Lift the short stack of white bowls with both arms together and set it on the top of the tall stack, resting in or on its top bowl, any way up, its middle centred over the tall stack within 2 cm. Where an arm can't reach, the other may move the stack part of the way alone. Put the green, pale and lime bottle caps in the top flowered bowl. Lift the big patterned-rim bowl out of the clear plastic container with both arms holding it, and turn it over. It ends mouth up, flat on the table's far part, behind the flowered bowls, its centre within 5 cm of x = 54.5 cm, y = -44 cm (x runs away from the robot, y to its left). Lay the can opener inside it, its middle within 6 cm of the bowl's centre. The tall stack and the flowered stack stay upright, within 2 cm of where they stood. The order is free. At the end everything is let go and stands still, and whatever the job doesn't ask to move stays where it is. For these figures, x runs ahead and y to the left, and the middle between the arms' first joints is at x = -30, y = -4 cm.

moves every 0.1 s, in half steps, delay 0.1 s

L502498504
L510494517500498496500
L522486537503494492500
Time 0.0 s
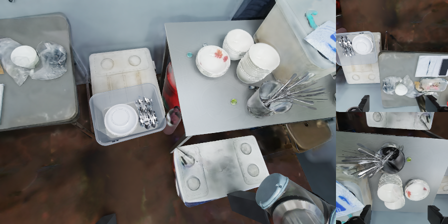C569 R624568312488587547403499477088 L402569261488587547403499478087

L537478563504490484500
L554470589504486478500
L574464615505480472500
L595460642506476466500
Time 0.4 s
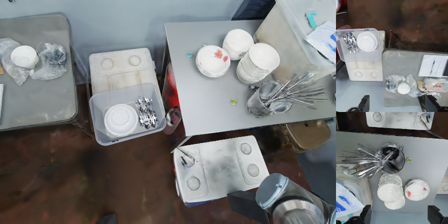C569 R624568312488587547403499477088 L406567267491587548403504474087

L616458664505472460500
L638460687503470456500
L660464703502468450500
L629474660501474460500
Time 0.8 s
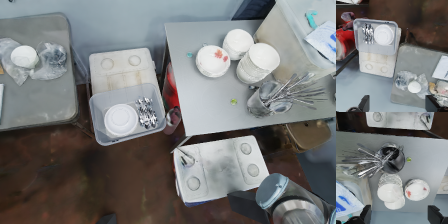C569 R624568312488587547403499477088 L418562286499587549409519464087

L646482670499472458500
L667492678495470455500
L701502700492466449500
L667504660493472457500
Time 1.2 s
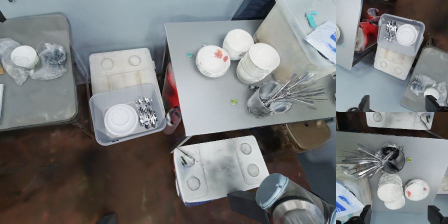C569 R624568312488587547403499477088 L436559307509587549419535453087

L690516668489470454500
L712530673488468450500
L674528636488474460500
L703542646485472456500
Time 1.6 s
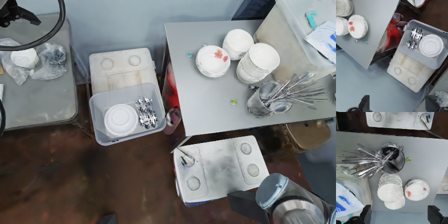C569 R624568312488587547403499477088 L459561328520586547434547442087

L729558649481470454500
L686550618484476462500
L716566621478472459500
L738584618475470457500
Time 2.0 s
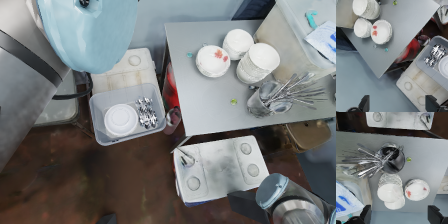C569 R624568312488587547403499477088 L483566345530584544451554432087

L693570592480476466500
L719588591474474461500
L734604585472474461500
L688586564476480467500
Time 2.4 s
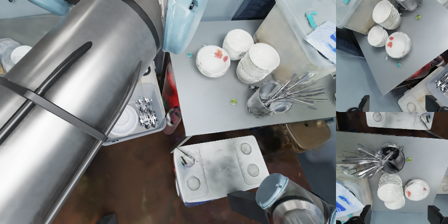C569 R624568312488587547403499477088 L509576358539583540467553422087

L707602558472478467500
L716612549470476466500
L733628542466474464500
L684604531473480473500
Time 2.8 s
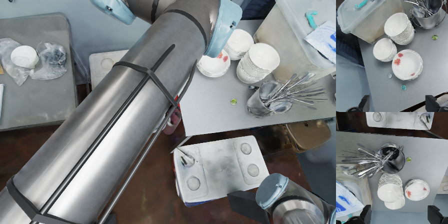C569 R624568312488587547403499477088 L534588365547581535483547414087

L683608521471480473500
L676610512471482475500
L675614504470482477500
L665612499470484479500
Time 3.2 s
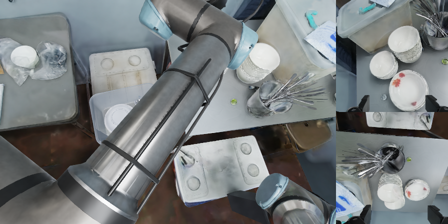C569 R624568312488587547403499477088 L557601368554579529496537407087

L646602492474486481500
L618586491478488485500
L585564492485492488500
L555542494491494493500
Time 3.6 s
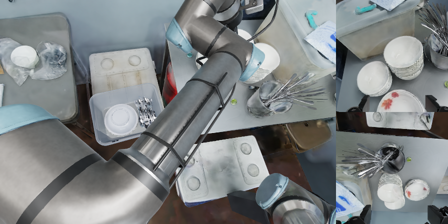C569 R624568312488587547403499477088 L575613368559577524504527404087

L532524498494496495500
L518512498
L510506499
L506504501
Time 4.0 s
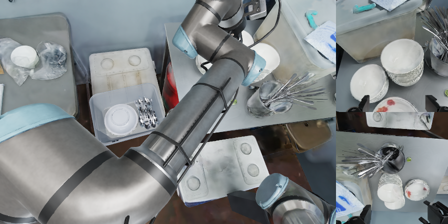C569 R624568312488587547403499477088 L580617367560577523507524403087

L504502500
hold
hold
hold
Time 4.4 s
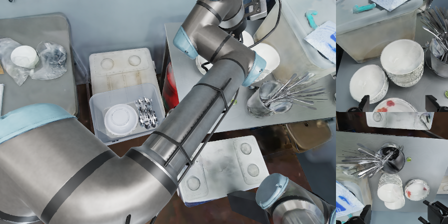C569 R624568312488587547403499477088 L580617367560576523507523403087

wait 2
R502498502
R505492511498496500500
R509482523496492498500
R515472542493486495500
R521462561489480493500
R527458584487474492500
R530456606483468490500
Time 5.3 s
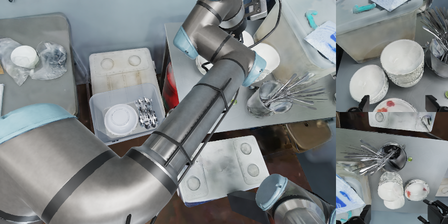C569 R626565316487589544404500472088 L580617367560576523507523403087

R534458629481462490500
R533466653479458488500
R531480675477452487500
R526498694476448485500
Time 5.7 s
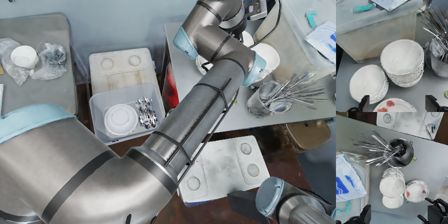C569 R630560331485592535409501459088 L580617367560576523507523403087

R518522711474444485500
R509548724472442485500
R494576733472438485500
R479606735472436485500
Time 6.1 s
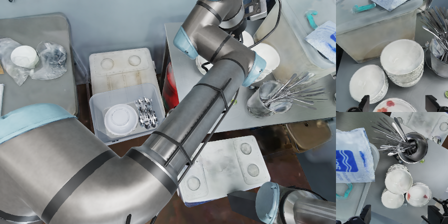C569 R633561356485596522421501439088 L580617367560576523507523403087

R478590679477450489500
R466612675477450489500
R455634670477450489500
R440664674475444489500
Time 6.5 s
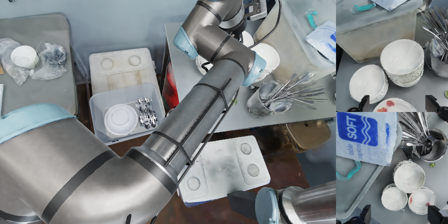C569 R631573380486599508437497422088 L580617367560577523507523403087

R448636637481456492500
R439654630481454492500
R430670621479452492500
R418692616479450492500
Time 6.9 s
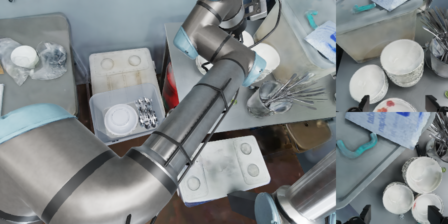C569 R624590399490599496454492412088 L580617367560576523507523403087

R411706607477448491500
R407710590479450492500
R409702572479452494500
R417686555481458494500
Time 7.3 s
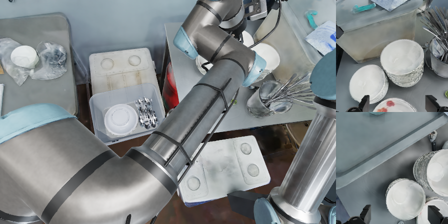C569 R615614412495599486473485405088 L580617367560576523507523403087

R427662538484464496500
R441632525486470496500
R456596515490478497500
R471562509494486497500
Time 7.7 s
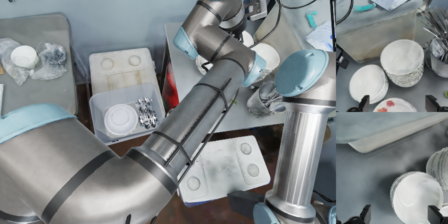C569 R606634417500598478488479403088 L580617367560576523507523403087

R483536504496492500500
R492520501
R496510500
R498506500
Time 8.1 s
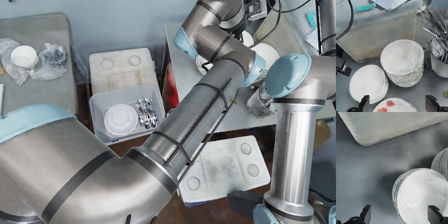C569 R603639418502597476492477403088 L580617367560576523507523403087

R498504500
R498504500
hold
hold
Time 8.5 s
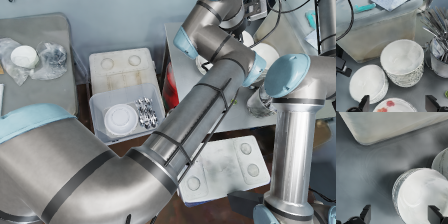C569 R603640418501597476492476403088 L580617367560576523507523403087

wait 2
R500506500
R500524498
R501546494
R501562488
R502570480
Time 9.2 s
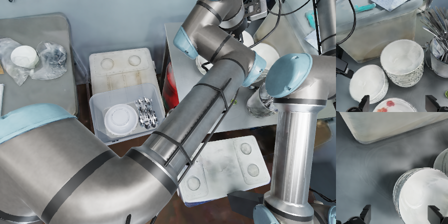C569 R603643418501597476492476403088 L580617367560576523507523403087

R502564478
R502544482
R501524488
R503510494
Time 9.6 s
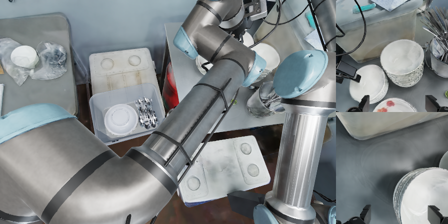C569 R603651416501597476492476403088 L580617367560576523507523403087

hold
hold
R502494500
R502494500
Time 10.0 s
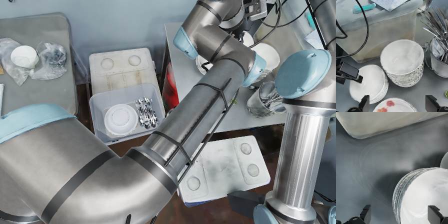C569 R603653415501597476492476403088 L580617367560576523507523403087

R502496500
hold
hold
hold
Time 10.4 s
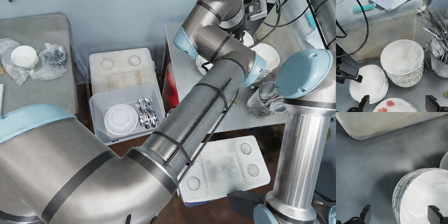C569 R603652415501597476492476403088 L580617367560576523507523403087

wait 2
R500500500500500500460
R500500500500500500460
R500500500500500500460
hold
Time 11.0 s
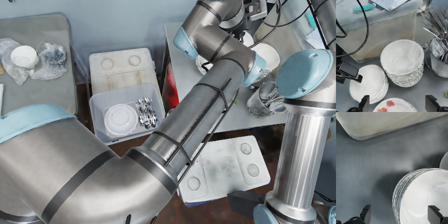C569 R603652415501597476492476403084 L580617367560576523507523403087

R500500500500500500460
R500500500500500500460
R500500500500500500460
R500500500500500500460
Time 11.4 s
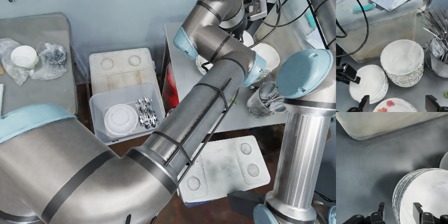C569 R603652415501597476492476403046 L580617367560576523507523403087

R500500500500500500460
R500500500500500500468
R500500500500500500483
R500500500500500500492
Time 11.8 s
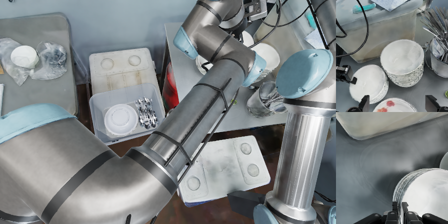C569 R603652415501597476492476403009 L580617367560576523507523403087

R500500500500500500493
R500500500500500500493
R500500500500500500493
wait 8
R492478501
R478426501
R462378498
R459368491
R465394490
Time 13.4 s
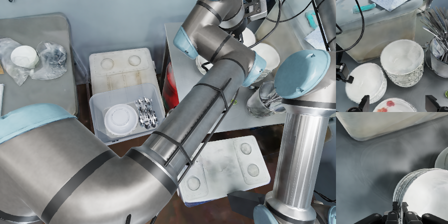C569 R601645415502597476492476403008 L580617367560576523507523403087

R477430491
R487462494
R492482497
R494492499
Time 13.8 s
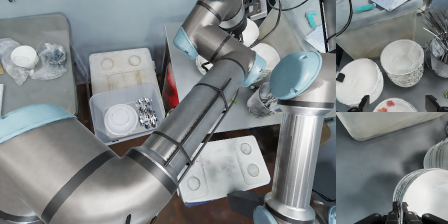C569 R598634414502597476492476403008 L580617367560576523507523403087

R496498500
hold
hold
hold
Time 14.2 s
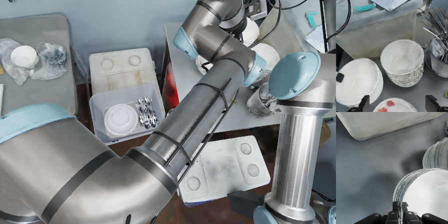C569 R598634414501597476492477403008 L580617367560576523507523403087

hold
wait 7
R493494495
R474488479
R451482456
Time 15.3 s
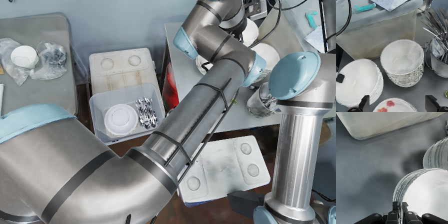C569 R597634414501597476492476403008 L580617367560576523507523403087

R429476432
R421478415
R431482420
R451488438
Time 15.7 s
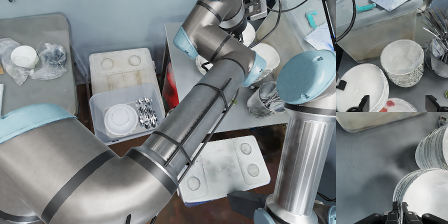C569 R590632408502597476492476403008 L580617367560576523507523403087

R470492460
R484494478
R491496489
R496496496
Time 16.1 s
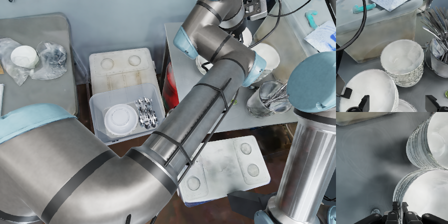C569 R586631402502597476492476403008 L580617367560576523507523403087

R498496498
hold
hold
hold
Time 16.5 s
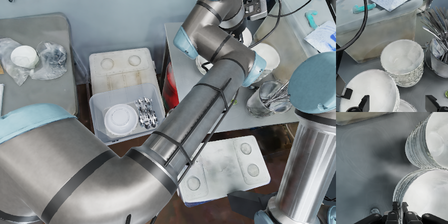C569 R586631401501597476492476403008 L580617367560576523507523403087

hold
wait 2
L504512502500500500460
L507522505500500500460
L511534507500500500460
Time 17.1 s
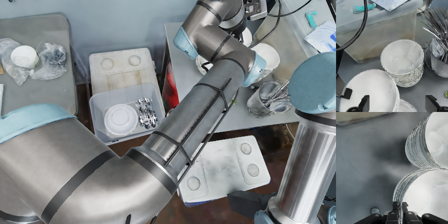C569 R586631401501597476492477403008 L580617367560576523507523403087

L515544510
L517548510500500500462
L515540508500500500478
L515540508500500500489
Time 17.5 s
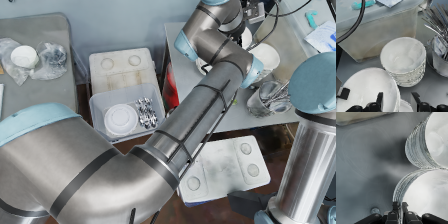C569 R586630401501597476492477403008 L582621369560576523507524403047

L517542508500500500489
L519544508
L517540508
L515534506
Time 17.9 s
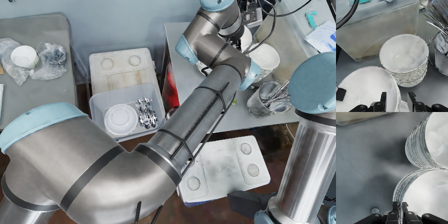C569 R586630401501597476492477403008 L583626370560576523507524403037

L513530506
L510522503498500500463
L506516503498500500463
L504510500498500500463
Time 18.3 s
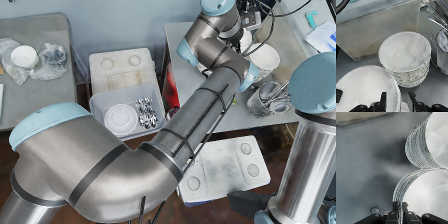C569 R586631401501597476492477403008 L585629371560576523507524403037

L504508500
L502506498500502502476
L502504500500500502492
L500502500500500502492
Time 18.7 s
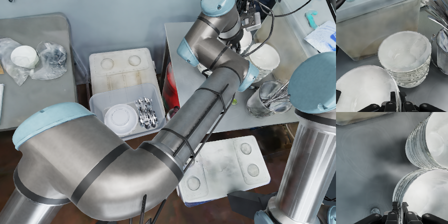C569 R586631401501597476492477403008 L585630371560576523507523403009

L500502500500500500492
hold
hold
hold
hold
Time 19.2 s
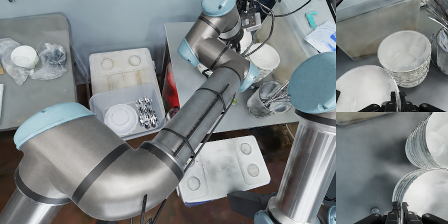C569 R586631401501597476492477403009 L585630371560577523507523403008

R500488500 L500488500
R500476500 L500474500
R500464500 L500462500
R500462500 L500456500
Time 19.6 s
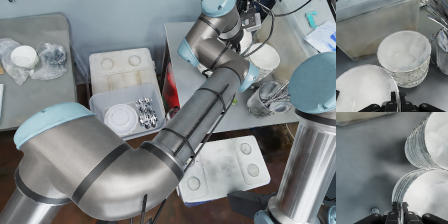C569 R586630401502597476492476403009 L586630370560577522507523403008

R502460498 L502450500
R502458498 L502446498
R504456496 L504444498
R504460496 L504448498
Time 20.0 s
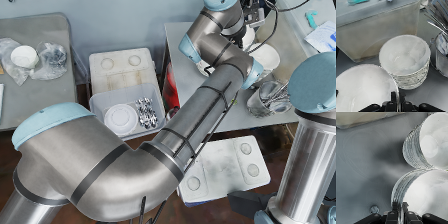C569 R586625401501597476492477403009 L586626370560577522507523403007

R506458497 L506446497
R509458495 L509446495
R509456495 L511444495
R509460495 L511448495
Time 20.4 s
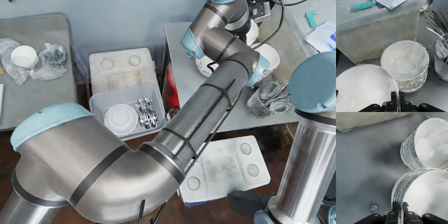C569 R587620400501597476492477403009 L586621370560577522507522403007

R515462492 L515450492
R519464490 L519452490
R524464487 L524452487
R523464489 L523454489
